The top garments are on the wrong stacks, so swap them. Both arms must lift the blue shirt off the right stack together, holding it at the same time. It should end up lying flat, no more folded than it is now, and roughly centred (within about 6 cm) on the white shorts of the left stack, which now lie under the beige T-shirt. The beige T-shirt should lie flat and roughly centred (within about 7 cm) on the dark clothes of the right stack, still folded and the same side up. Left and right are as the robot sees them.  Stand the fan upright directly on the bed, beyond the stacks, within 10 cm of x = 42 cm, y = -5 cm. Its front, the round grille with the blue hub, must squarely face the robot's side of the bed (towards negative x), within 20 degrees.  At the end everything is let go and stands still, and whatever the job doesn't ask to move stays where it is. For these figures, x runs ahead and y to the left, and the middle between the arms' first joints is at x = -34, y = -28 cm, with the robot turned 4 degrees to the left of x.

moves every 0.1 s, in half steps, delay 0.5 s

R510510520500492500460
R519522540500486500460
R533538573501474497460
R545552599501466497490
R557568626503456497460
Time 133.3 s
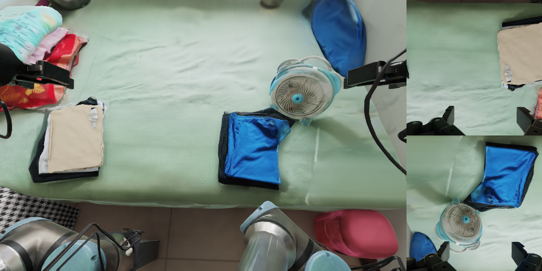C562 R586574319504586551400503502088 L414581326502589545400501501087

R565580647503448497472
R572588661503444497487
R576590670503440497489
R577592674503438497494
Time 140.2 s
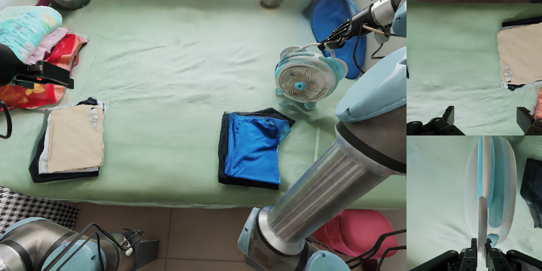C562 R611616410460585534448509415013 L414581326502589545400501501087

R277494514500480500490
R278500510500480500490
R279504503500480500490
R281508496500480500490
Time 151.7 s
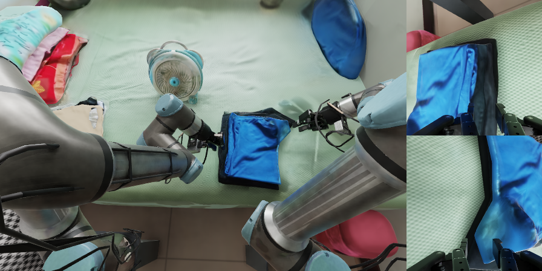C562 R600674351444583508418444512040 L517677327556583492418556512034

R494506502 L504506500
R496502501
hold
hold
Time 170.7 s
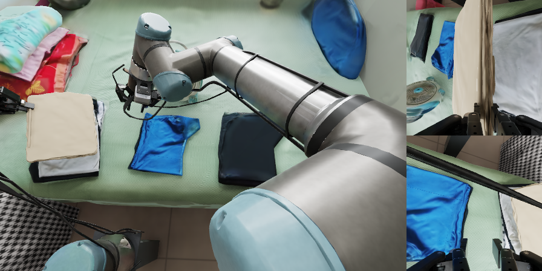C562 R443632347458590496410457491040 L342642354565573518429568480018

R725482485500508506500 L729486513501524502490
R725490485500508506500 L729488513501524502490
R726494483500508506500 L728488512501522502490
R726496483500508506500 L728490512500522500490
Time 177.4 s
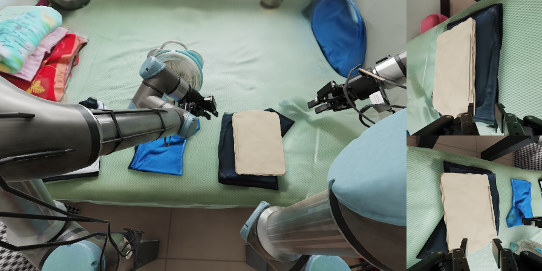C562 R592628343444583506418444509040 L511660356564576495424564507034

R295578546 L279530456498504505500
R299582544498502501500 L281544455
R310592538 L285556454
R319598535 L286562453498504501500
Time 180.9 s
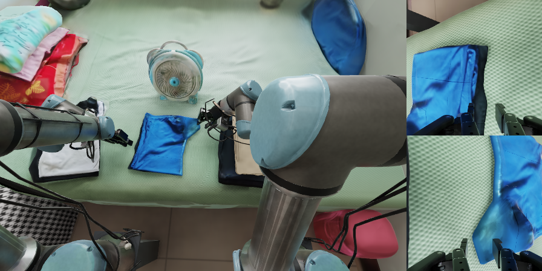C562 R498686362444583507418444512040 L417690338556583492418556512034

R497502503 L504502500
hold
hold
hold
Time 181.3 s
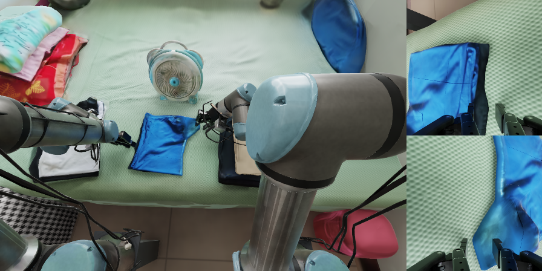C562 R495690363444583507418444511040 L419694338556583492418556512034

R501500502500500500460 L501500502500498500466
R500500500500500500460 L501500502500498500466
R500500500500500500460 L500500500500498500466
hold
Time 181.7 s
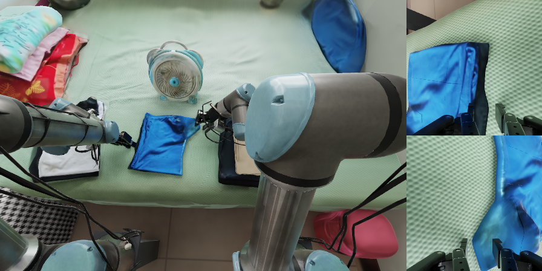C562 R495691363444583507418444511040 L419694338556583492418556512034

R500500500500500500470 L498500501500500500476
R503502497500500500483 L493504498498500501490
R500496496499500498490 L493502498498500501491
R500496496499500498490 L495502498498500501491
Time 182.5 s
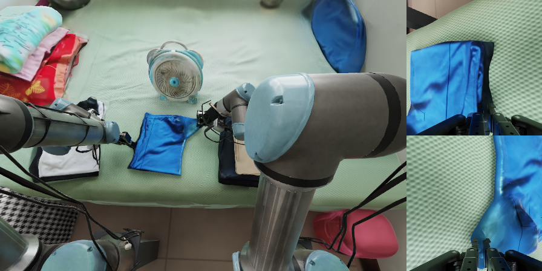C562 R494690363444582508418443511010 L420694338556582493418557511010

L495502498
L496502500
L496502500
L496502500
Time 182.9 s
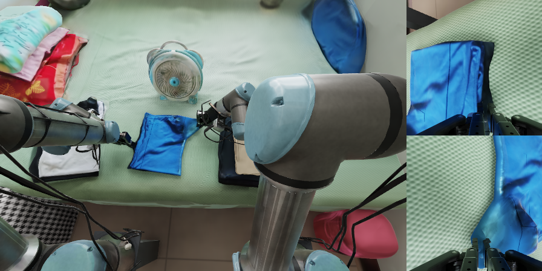C562 R494690363444583508418444511010 L420694338556582493419557511010

L496502500
L496502500
L496502500
L496502500
L495502498
L495502498
L495502498
L496502500
L496502500
L496502500
R497476499 L491476499
R494450500 L489450500
R489412500 L483414500
R484380502 L480382503
R475358503 L474360503
R471346502 L469346503
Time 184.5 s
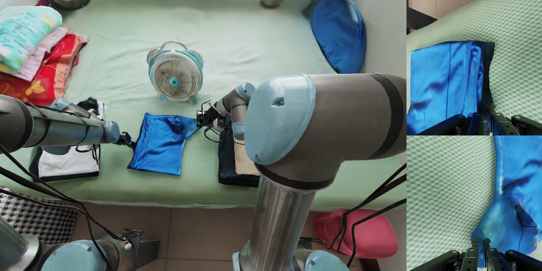C562 R494690363444583507418444511010 L420694338556582493419557511010

R448342504501498502490 L449342500
R427342506501496502490 L430342496501496502491
R388364507501492502490 L395360488501492502492
R354384509500490500490 L366380483501490502492
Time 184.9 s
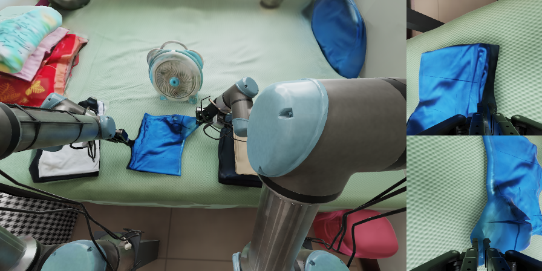C562 R494683363444583507418444511010 L419688338556582492418557511009

R323414510500486500490 L338410477502486499492
R302440511500484500490 L319434473502484499492
R286462511500484500490 L307452469502484499492
R280474511500484500490 L300462467500482500492
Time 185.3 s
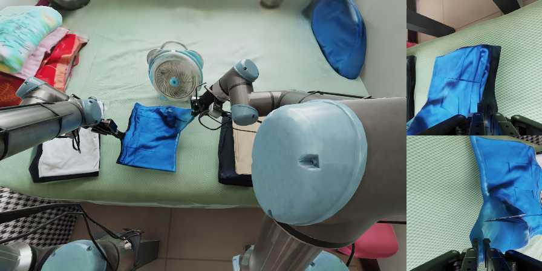C562 R488664364444583507418444511010 L414668338556582492418557510009

R276480510500482500490 L296470467500482500492
R273482509500482500490 L294472467500482500492
R273484509500482500490 L294474467500482500492
R273484509500482500490 L294476467500482500492
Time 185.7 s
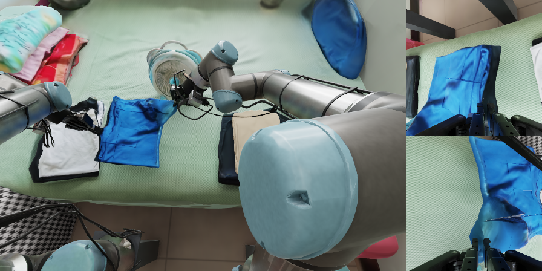C562 R468652365444583504418444506010 L396656336556582496418557506009

R273486509500482500490 L293476466500482500492
R273486509500482500490 L293476466500484500492
R277498508500484500490 L298488466500484500492
R283510508500484500490 L302500467500484500492
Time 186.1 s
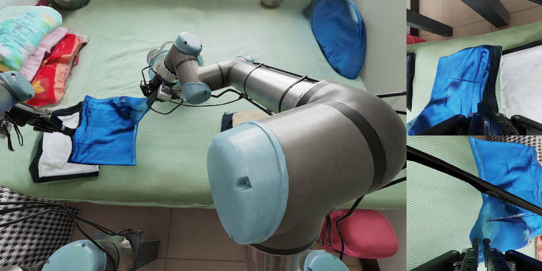C562 R442649367444583500417444500010 L372652333557582500418557500009

R320548503500488500490 L334540472500488500492
R354584498500490500490 L363578476500490500492
R396610496 L401606481500494500492
R425624494 L429622486
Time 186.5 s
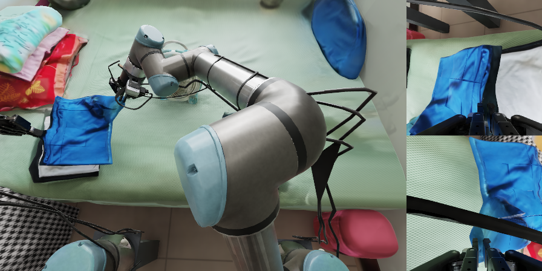C562 R418648368444582496418443495010 L351650330557582504418557494009

R452614496 L452612490
R471600496 L467600493
R482582498 L481582494
R490570497 L490570495
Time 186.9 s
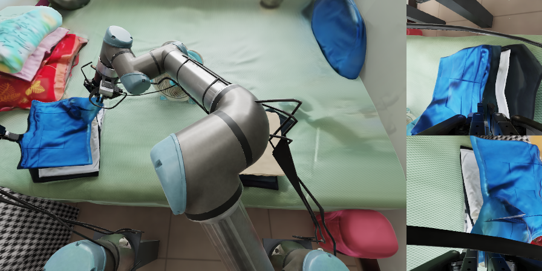C562 R392652369444582492418443489010 L327653326557582507419557489009

R494548496 L494548496
R496534495 L497532497
R499520496 L497518497
R499512496 L497510497
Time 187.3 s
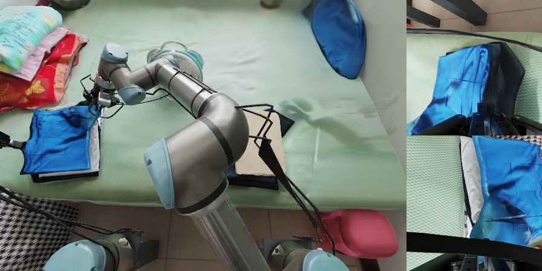C562 R385666369444582492418443488010 L320667325556582508419557488009

R499506496 L499504496
R499504496 L499502496
R499504498 L499500496
hold
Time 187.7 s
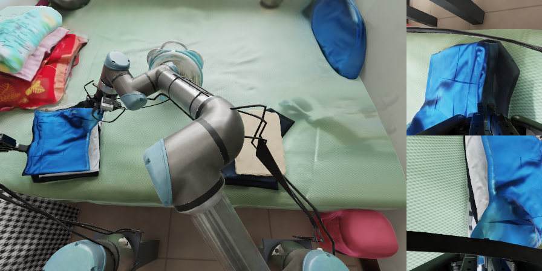C562 R384672369444582492419443488010 L320673325556582508419557488009

hold
hold
hold
R500498500500500500530 L500500500500500500532
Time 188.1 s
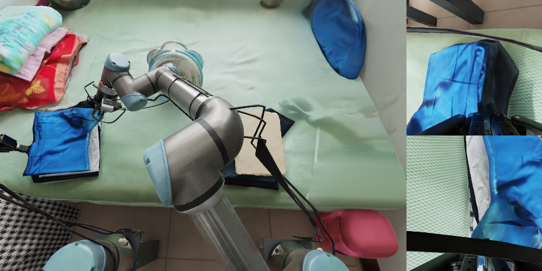C562 R384673369444582492418443488010 L320674325556582508419557488009

R501498502500500500530 L500500500500500500532
R501498502500500500530 L500500500500500500532
R501498502500500500530 L500500500500500500532
R500498500500500500524 L501500502500500500524
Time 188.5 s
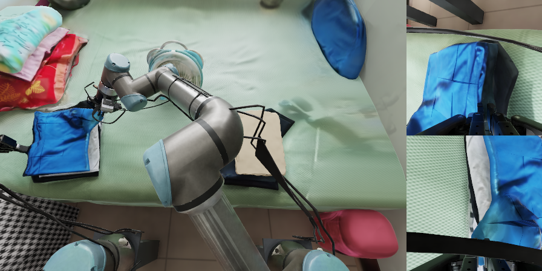C562 R384674369444582492418443488010 L319674325556582508419557488009

R500498500500500500510 L501500502500500500510
hold
hold
hold
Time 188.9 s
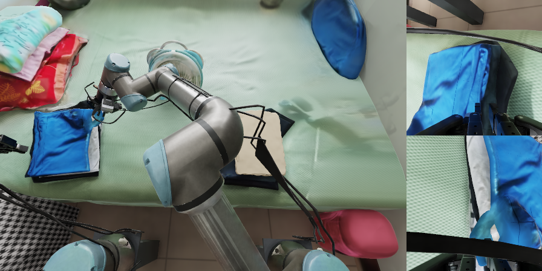C562 R384674369444583492418444488015 L319674325556582508419557488016

hold
hold
hold
hold
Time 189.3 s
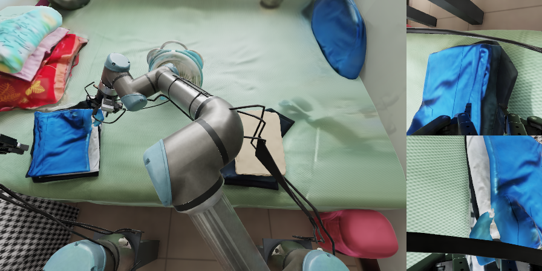C562 R384674369444583491418444488040 L319674325556582508419557488041

R509482501 L489484500
R520466503 L478468498
R534448505 L466448495
R543434506 L457436493
R554418501 L448416492
R563404498 L444402493
R572386493 L440384494
R581372487 L437368496
R582370485 L439366497
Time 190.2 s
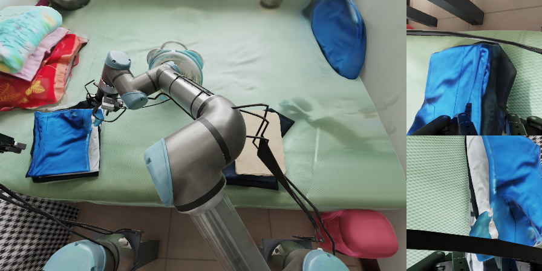C562 R386671369444583492418444488040 L317671325556582508419557488040

R582372485 L439366497
R572386486 L447382496
R563400487 L454398496
R545428490 L469428497
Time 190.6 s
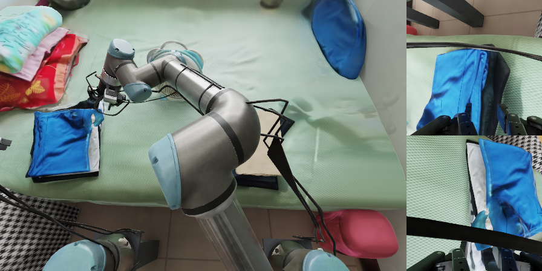C562 R392662369444583492418444488040 L312663324557582507419557488040

R530454493 L480454497
R518474496 L488474496
R509488497 L492488496
R504494499 L495494498
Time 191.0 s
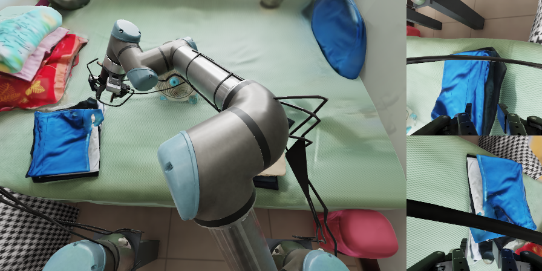C562 R403644368444583492418444488040 L304645324556582508419557488040

L497498497
hold
hold
hold
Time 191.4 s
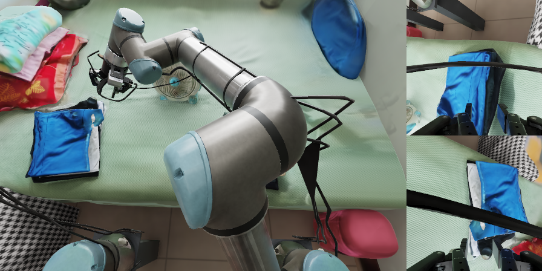C562 R407638367444583492418444488040 L301638324556582508419557488040

hold
hold
hold
hold
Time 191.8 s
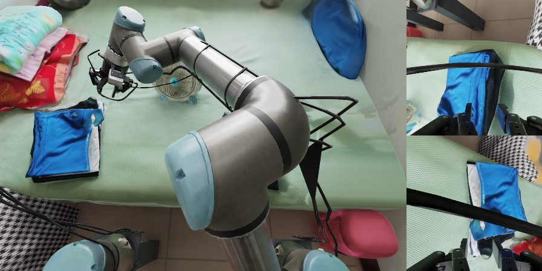C562 R408637367444583492418444488040 L300637324556582508419557488040

hold
hold
hold
hold
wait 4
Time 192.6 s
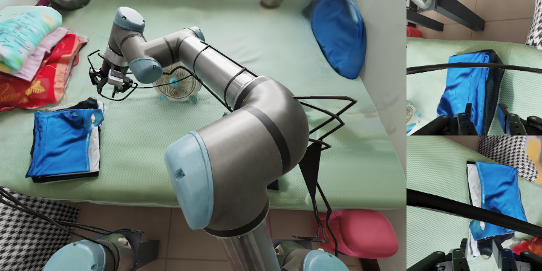C562 R407637367444583492418444488040 L301638324556582508419557488040

done
